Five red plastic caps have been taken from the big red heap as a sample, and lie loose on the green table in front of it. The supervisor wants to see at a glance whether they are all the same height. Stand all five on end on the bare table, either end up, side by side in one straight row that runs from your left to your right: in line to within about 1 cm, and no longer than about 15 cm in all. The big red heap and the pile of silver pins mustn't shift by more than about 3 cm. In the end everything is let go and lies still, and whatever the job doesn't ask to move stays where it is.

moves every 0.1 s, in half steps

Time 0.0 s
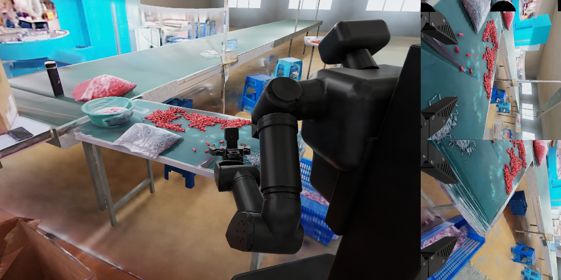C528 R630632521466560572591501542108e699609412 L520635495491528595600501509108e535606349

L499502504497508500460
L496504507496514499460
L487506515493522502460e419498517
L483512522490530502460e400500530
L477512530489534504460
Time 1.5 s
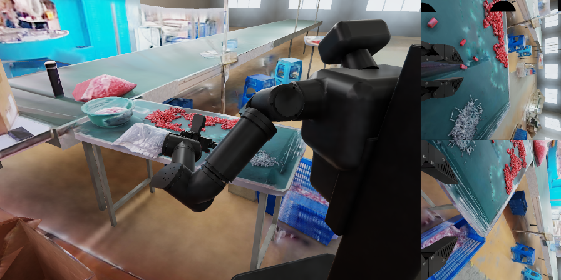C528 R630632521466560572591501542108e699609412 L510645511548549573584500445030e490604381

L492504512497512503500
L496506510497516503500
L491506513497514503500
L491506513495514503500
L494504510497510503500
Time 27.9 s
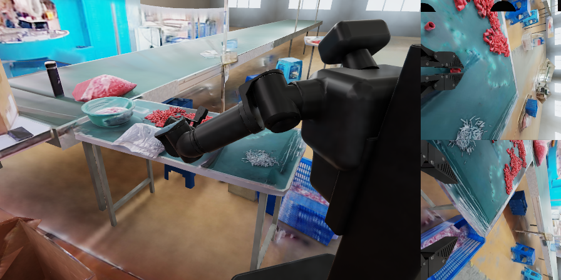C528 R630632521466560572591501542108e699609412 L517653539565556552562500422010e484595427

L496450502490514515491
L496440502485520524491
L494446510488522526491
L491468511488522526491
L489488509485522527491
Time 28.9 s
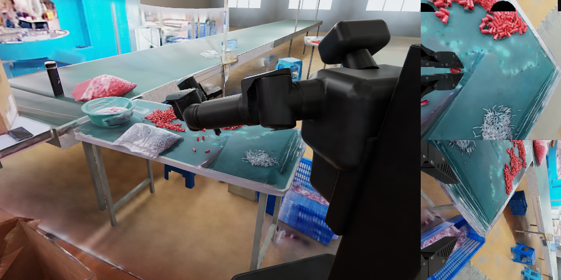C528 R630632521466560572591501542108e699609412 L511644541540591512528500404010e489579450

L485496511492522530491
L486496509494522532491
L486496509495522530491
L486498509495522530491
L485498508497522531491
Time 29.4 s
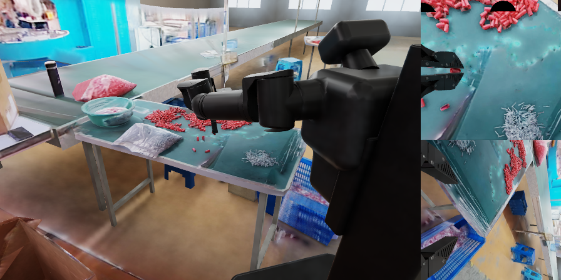C528 R630632521466560572591501542108e699609412 L508644543517599502510500401010e496573459

L486498507498522530491
L486498507499522531491
L488498508499524531491
L491496508502524531491
L489496509502522531491
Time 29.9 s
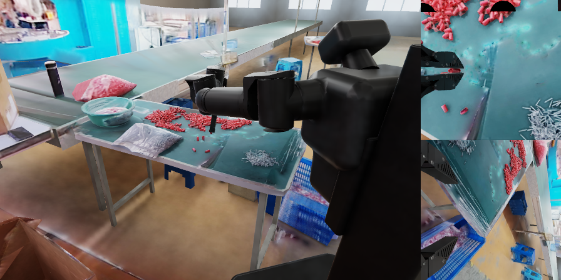C528 R630632521466560572591501542108e699609412 L504644545488599501490500401010e499570463

L491506508505522531491
L492516506506524529491
L496528502506524529491
L493532499506520527491
L501526496504514517491
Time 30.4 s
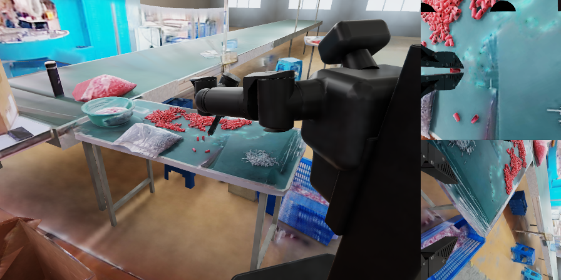C528 R630632521466560572591501542108e699609412 L501648547462592513469501405010e499572462

L498520496502508510491e500498500
L498518499502506507491e502498501
L496514499501504508491
L500514500502504507491
L503514500
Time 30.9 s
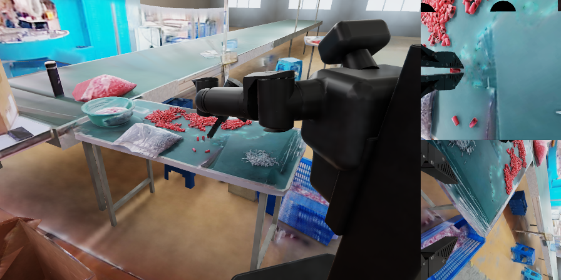C528 R630632521466560572591501542108e699609412 L501652547457589516465500406010e499572462

L501514498
L500514500
L501510498
L501506498
hold
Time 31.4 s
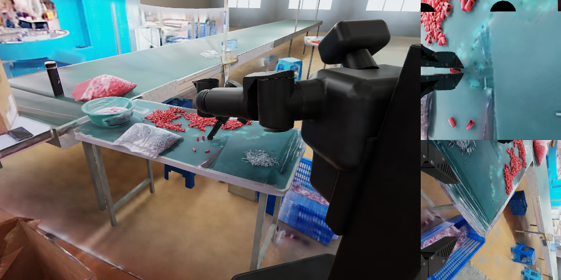C528 R630632521466560572591501542108e699609412 L501654547456588517464500407010e499573462

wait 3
L500500500500500500514
L500500500500500500513
L500486500500504503510
L500472500500506503500
L497452495503518505509
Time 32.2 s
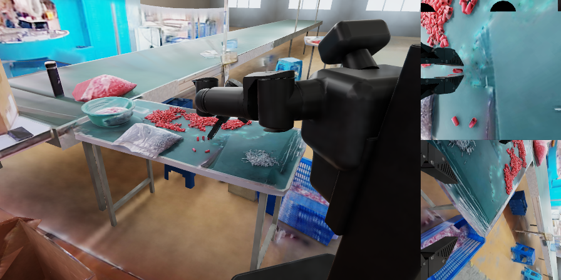C528 R630632521466560572591501542108e699609412 L501651547456588519460500408022e497572460

L491442489505528510509
L483458467506532511507
L479474450508534512500
L475492434505532510500
L478496433505528507500
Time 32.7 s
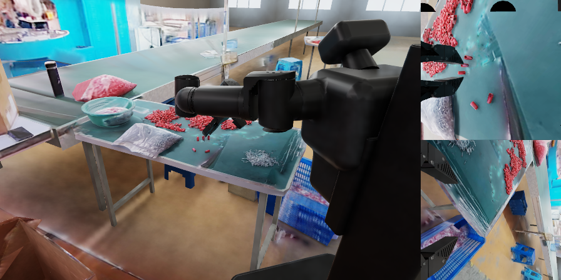C528 R630632521466560572591501542108e699609412 L496644538455582535438500421029e483567448

L479498439505524507500
L479500439505524507500
L477500438506524505500
L477500441505520504500
L489498464503512503500
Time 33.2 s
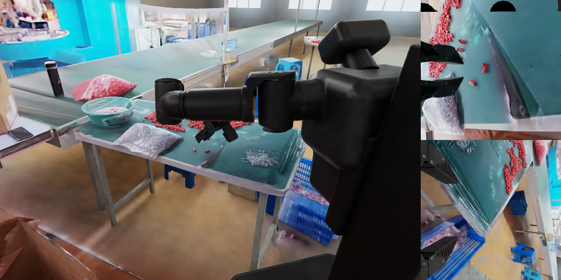C528 R630632521466560572591501542108e699609412 L490644523459577549423500436029e472565428

L492502472503512503500
L491506471505516504500
L485510466503514503500
L491510471502510501500
L493506478503508503500
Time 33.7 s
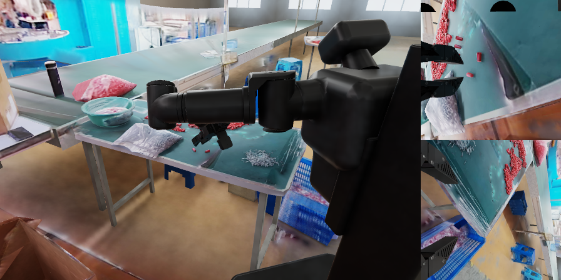C528 R630632521466560572591501542108e699609412 L487645516463574557416500446029e469564416

L496504483502508501500
L496508483500506500500
L493506486502508501500
L495508485503508503500
L493510486503508503500
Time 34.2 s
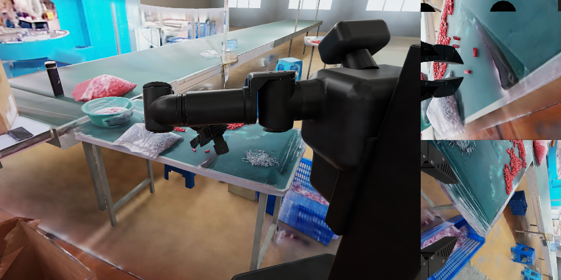C528 R630632521466560572591501542108e699609412 L486647513467572561412500452029e468564411

L498508490
L498502493
L500500497
hold
hold
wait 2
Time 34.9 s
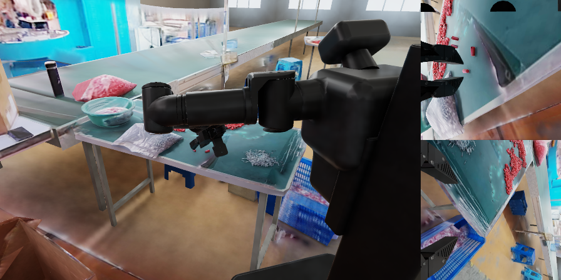C528 R630632521466560572591501542108e699609412 L486647512467572562412500453029e468564410

hold
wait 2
L495510509
L490520518
L491518516
L491514513500502500500
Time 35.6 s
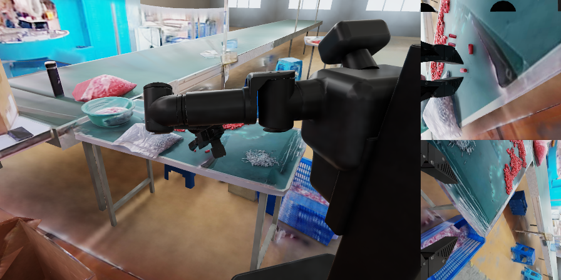C528 R630632521466560572591501542108e699609412 L484650515468572562411500454029e468564412

L493514515
L492514512
L496512510
L498506506
L498506509500500500492
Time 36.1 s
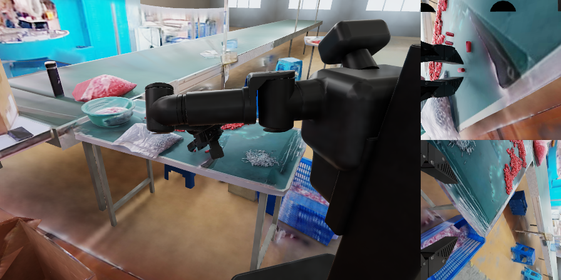C528 R630632521466560572591501542108e699609412 L483653517468572562411500454029e468565414

L496508510500500500492
L496510510500500500494
L498506506
hold
hold
